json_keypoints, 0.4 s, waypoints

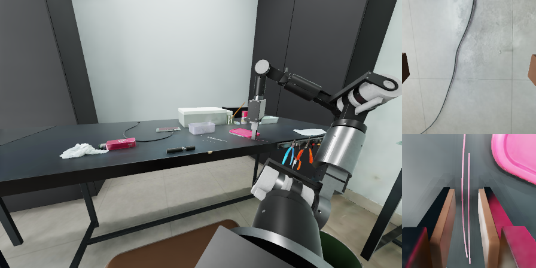R 229 -674 16, 0 0 -100, 2 -100 0, 14. L 492 470 -85, 28 4 -96, -64 -74 -21, 74. Base. Head -56 17. Camera 96 -35 208, 53 -79 -29, -83 -56 0
{"right": {"points": [229.3, -674.4, 136.4, 228.5, -657.5, 16.4, 229.1, -691.2, 16.4]}, "left": {"points": [458.7, 466.2, 29.8, 462.3, 435.8, -95.4, 522.3, 505.2, -75.2]}, "base": [0.0, 0.0, 0.000], "head": [-0.980, 0.300]}

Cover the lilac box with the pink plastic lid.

{"right": {"points": [233.0, -683.7, 157.3, 232.2, -662.4, 37.3, 232.8, -704.8, 37.3]}, "left": {"points": [458.8, 466.1, 29.6, 462.4, 435.7, -95.6, 522.4, 505.1, -75.4]}, "head": [-0.977, 0.300]}
